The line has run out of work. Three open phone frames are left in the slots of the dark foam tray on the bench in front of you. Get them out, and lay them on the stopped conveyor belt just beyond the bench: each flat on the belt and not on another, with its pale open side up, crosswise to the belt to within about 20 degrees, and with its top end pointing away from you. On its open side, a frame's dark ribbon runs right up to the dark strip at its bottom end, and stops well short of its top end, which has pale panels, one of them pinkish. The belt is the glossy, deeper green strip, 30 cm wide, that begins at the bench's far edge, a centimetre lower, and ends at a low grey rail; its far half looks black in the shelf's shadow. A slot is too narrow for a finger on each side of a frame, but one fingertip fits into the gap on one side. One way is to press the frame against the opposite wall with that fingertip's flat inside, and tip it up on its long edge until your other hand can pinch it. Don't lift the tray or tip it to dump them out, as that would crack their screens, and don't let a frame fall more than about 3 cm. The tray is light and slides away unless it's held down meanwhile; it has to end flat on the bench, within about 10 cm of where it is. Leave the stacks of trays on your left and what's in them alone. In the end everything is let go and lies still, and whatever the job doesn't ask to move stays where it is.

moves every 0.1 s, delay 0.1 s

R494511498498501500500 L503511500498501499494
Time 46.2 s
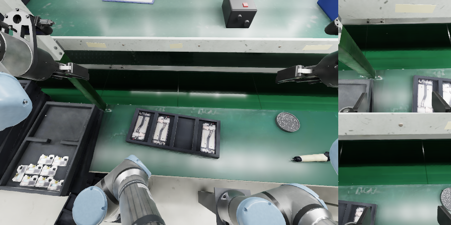C563 R587592320505587549600498493087 L420594329503588547600500493087

R489523497496501499500 L506523499496502497494
R477546493492502499494 L511545499492503495483
R468564490489503498494 L516563499489505492483
R460581488486504498490 L520580498486506491475
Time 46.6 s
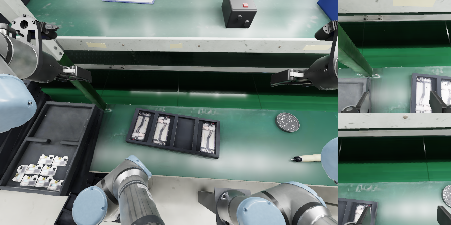C563 R584597320506589546600498492087 L421599329506589544600498492082

R455592486485505497490 L524591498484506489476
R452598485484505497491 L526597497483507489472
R450602484483506497492 L527601497482507488475
R449604484483506497491 L527602496482507488472
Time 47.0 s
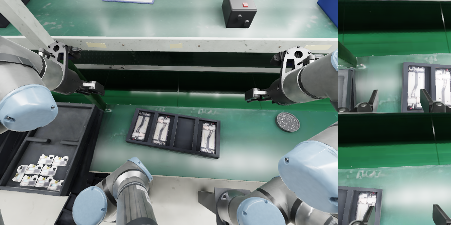C563 R574618317509594534599495489077 L426619329515593532599488488059

R449604483482506497492 L527603496482508488476
R448605483482506497491 L527603496482508488473
R448605483482505497491 L527603496482508488475
R448605483482505497491 L528603496482508488472
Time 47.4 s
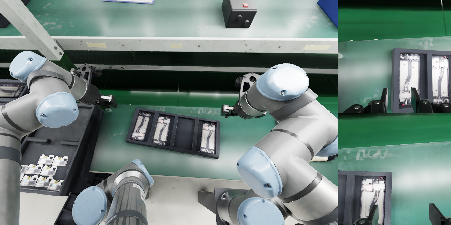C563 R561643313512597520598491485069 L433644328527595517596476484034

R449605482482505497491 L528603495482508488475
R455593484484505497493 L525592496484507489478
R461581486486505498494 L522580496486506490481
R471561489490504498500 L517560496489504493489
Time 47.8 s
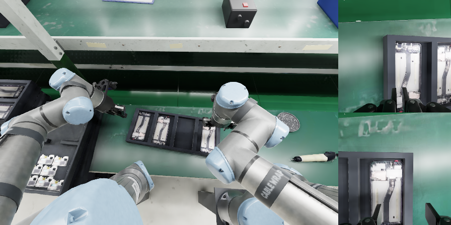C563 R549667310515599505598486483061 L439668328537593501592464483009

R479544492493503499500 L512544497492503495492
R487528495496501499500 L508527498495502497500
R492516497 L505516499497501498500
R496509498 L503508500
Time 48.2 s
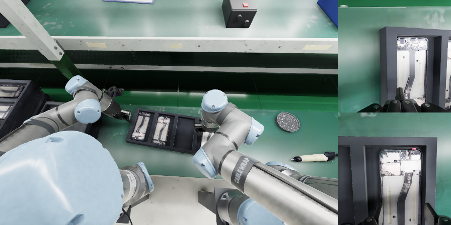C563 R543679307516599498597484482058 L442679327541591493589458483000

R498504499 L501504500
R499502499 L501502500
hold
hold
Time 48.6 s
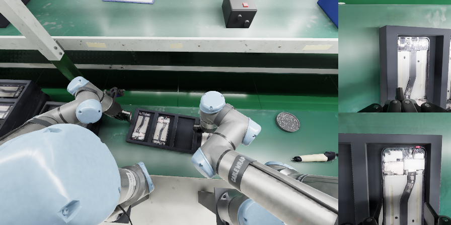C563 R543681307517599497597483482058 L443681327542591492589458483000

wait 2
R500508502 L501505498
R500516503 L501511496
R500522503 L501513496
R500525503 L501513497
R501522502 L500510498
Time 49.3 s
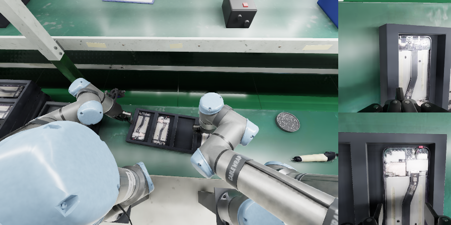C563 R542684307517599497597483482058 L443683326542590492589457483000

R501519501 L500508498
R501514500 L499505499
R502510500 L499504499
R501506500 L499502499
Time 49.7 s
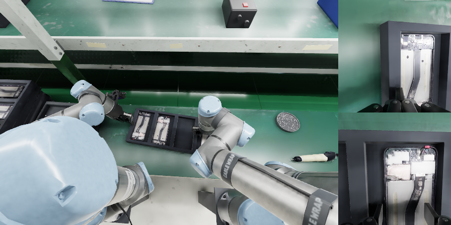C563 R542689308517599497597483482058 L443685326542590492589457483000

R501504500
R501502500
hold
hold
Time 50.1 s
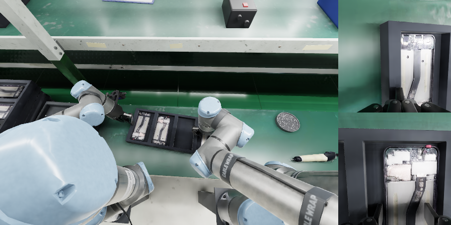C563 R543690308517599497597483482058 L443685326542590492589457483000

hold
hold
hold
R500500501
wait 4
R500499500
R500497500
R500498500
R501499500
R502500499
R504500499
R504500499
R505500498
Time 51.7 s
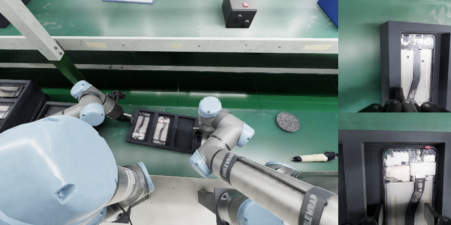C563 R543690308517599497597483482058 L443685326542590492589457483000

R503500499
R502500499
hold
hold
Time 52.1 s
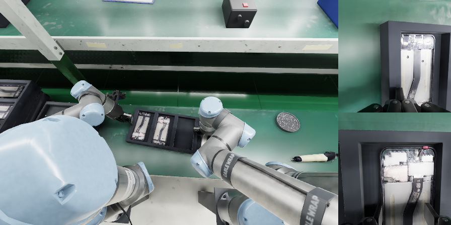C563 R544690308517599497597483482058 L443685326542590492589457483000

hold
hold
R501501499
R502502499
R502502499
R502501499
R502501499
hold
hold
hold
hold
hold
R501501499
R501502500
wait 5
R501499501496494500500
R502496502493487500500
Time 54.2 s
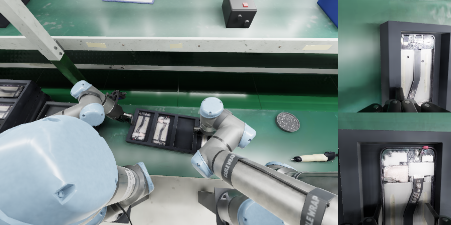C563 R544690308516599497597484482059 L443685326542590492589457483000

R502493503485485501500
R502491503477485501500
R502489501471490501500
R503488500466494500500
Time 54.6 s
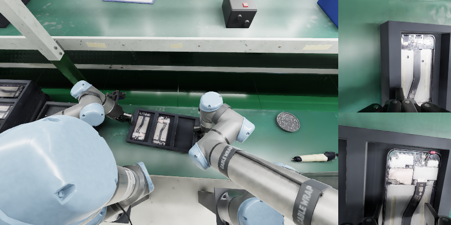C563 R544688308516598489598483495059 L443685326542590492589457483000

R504485498466502495500
R505483496467508490500
R505479495474514482500
R504476494481518475500
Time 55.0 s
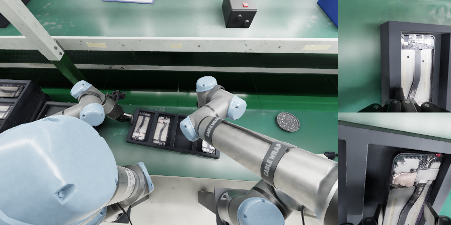C563 R544685308519591463598480500059 L443685326542590492589457483000

R505474494488520469500
R505474494492519465500
R507477496502510467491
R508481498510501470491
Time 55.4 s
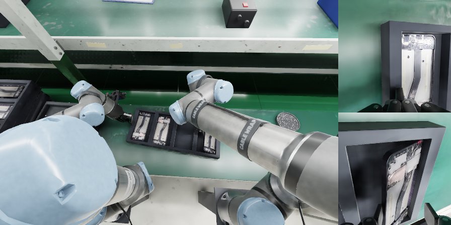C563 R546679307532579448590457490058 L443685326542590492589457483000

R506488500520491477479
R505495502527483482479
R502500502529480487472
R498505503529478491473
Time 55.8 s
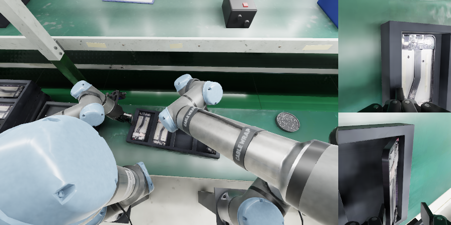C563 R548676306551576460579440486044 L443685326542590492589457483000

R494506504523483494461
R490507504516488496463
R490504503510493498475
R492501502505496499477
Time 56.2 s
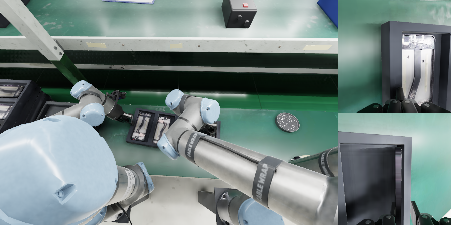C563 R547677307560578484577438486015 L443685326542590492589457483000

R493493502503498500492
R493487501502499500493
R495480502501499500493
R495475503501499500493
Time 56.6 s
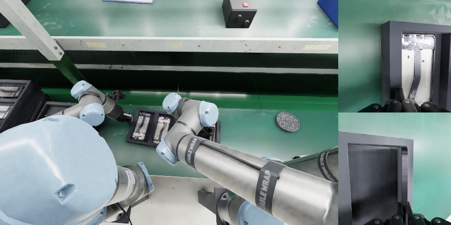C563 R545677307561578488577438486007 L443685326542590492589457483000

R497477509500499499493
R497480516
R498486535499498496493
R498491552499497495493
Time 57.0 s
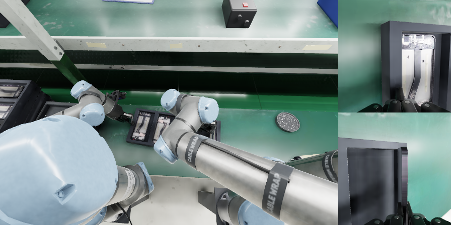C563 R545671309561578489577438486007 L443685326542590492589457483000

R499497579499496493493
R499501600499495492493
R499507617498494483493
R500513627497494474493
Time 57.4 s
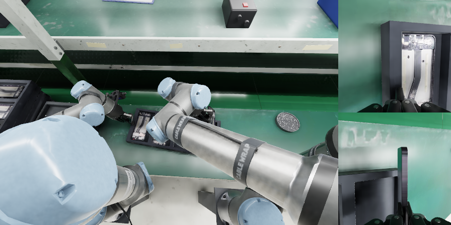C563 R544670325566575490574434489007 L443685326542590492589457483000

R500515630497493476493
R500517631498493482493
R501522621498494489493
R503526611499496495493
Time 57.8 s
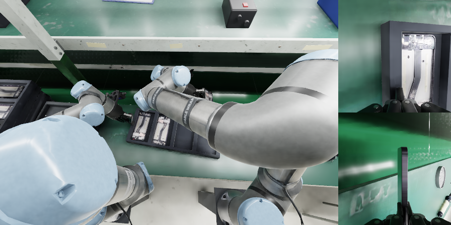C563 R544672356579561493561421494007 L443685326542590492589457483000

R504533590499498497493
R504538571
R503537547
R502533529
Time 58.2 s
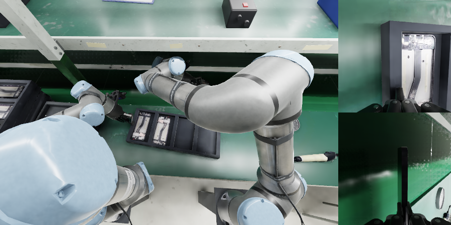C563 R545679379581558494558419496007 L443685326542590492589457483000

R501526516
R500520508
R500514504
R499509502
